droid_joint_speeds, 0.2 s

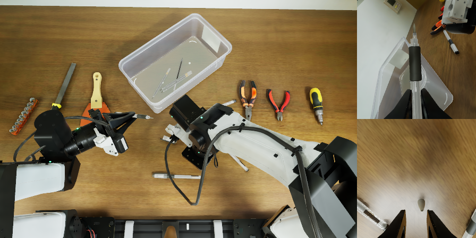R joints 41 96 53 -47 0 -10, 201 -73 41, -1 -1 -100, 78 -63 0, 21. L joints 1 87 9 59 59 65, 275 113 138, 52 -84 -15, -62 -25 -74, 9. Camera 39 -1 747, 36 -1 -93, 1 -100 1

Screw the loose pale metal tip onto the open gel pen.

[-0.04, 0.02, -0.10, 0.11, 0.00, -0.06, 0.76, 0.00, 0.00, 0.00, 0.00, 0.00, 0.00, 1.00]
